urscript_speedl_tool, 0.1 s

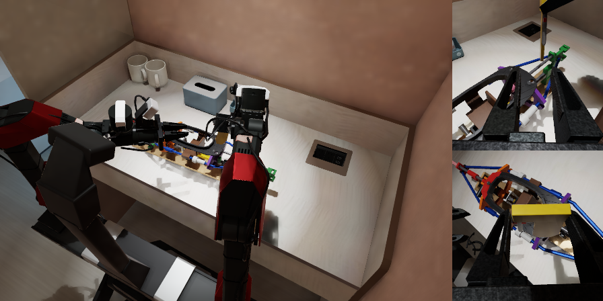R -2 598 646, -37 56 75, 92 35 18, 48. L -116 620 636, 95 13 27, 28 -7 -96, 25. Camera 854, 0 74 67, 100 0 0

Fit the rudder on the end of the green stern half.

speedl(in_tool([0.017, -0.051, 0.017, 0.22, 0.04, 0.16]), a=5) # right
rq_move(244) # right
speedl(in_tool([-0.011, -0.007, 0.064, 0.00, 0.00, 0.00]), a=5) # left
rq_move(192) # left
